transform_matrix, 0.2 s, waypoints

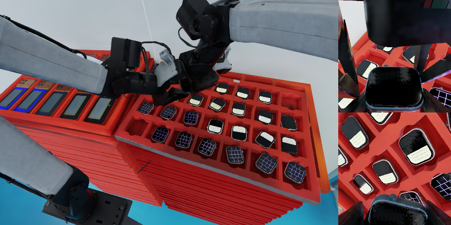R 369 130 96, 22 39 -90, -68 -60 -42, 61. L 355 150 90, 51 -69 -51, -86 -45 -26, 49. Camera -19 30 465, 57 27 -77, 27 -95 -14
right matrix: 0.705 -0.675 0.216 0.369 -0.697 -0.604 0.386 0.130 -0.130 -0.423 -0.897 0.096; gripper: 0.061
left matrix: 0.053 -0.856 0.514 0.355 -0.573 -0.447 -0.687 0.150 0.818 -0.258 -0.514 0.090; gripper: 0.049

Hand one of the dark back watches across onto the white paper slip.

right matrix: 0.697 -0.686 0.208 0.374 -0.706 -0.606 0.366 0.085 -0.125 -0.402 -0.907 0.105
left matrix: 0.052 -0.859 0.509 0.347 -0.580 -0.441 -0.685 0.161 0.813 -0.259 -0.521 0.094; gripper: 0.039
